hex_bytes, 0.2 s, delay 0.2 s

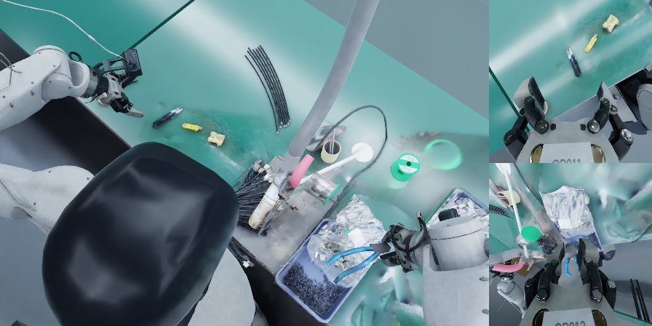R 306 911 228, -14 95 28, 29 31 -91, 23. L -285 977 647, 61 76 22, 31 3 -95, 105. Camera 1094, 0 91 42, 100 0 0

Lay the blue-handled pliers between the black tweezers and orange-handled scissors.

7B97077BB8C780B93DDD78EA8EF82A79881988A2A5
